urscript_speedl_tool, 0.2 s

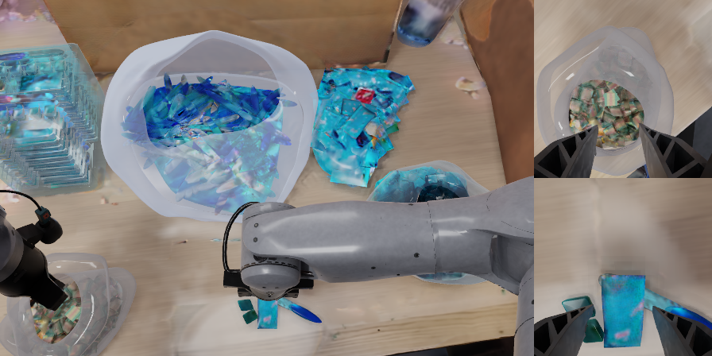R 2 803 195, 0 100 0, 100 0 -2, 43. L -321 669 165, 0 100 0, 82 0 -57, 30. Camera 843, 0 88 47, 100 0 0

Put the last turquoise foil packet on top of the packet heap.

speedl(in_tool([0.009, -0.003, 0.013, 0.00, 0.00, 0.00]), a=5) # right
rq_move(121) # right
speedl(in_tool([0.000, 0.000, 0.000, 0.00, 0.00, 0.00]), a=5) # left
rq_move(164) # left
